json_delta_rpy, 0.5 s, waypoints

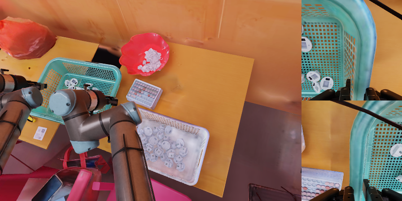R 580 271 84, 42 1 -91, -1 100 0, 20. L 575 634 81, 42 0 -91, -1 100 0, 23. Camera 331 -132 865, 32 27 -91, 28 -94 -18

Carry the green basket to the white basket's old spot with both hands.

{"right": {"position": {"x": -0.1, "y": -1.0, "z": 45.1}, "rotation": {"roll": -0.1, "pitch": 0.0, "yaw": 0.1}, "grip": 0.00}, "left": {"position": {"x": 0.0, "y": -1.0, "z": 45.1}, "rotation": {"roll": 0.0, "pitch": 0.1, "yaw": 0.0}, "grip": 0.00}}
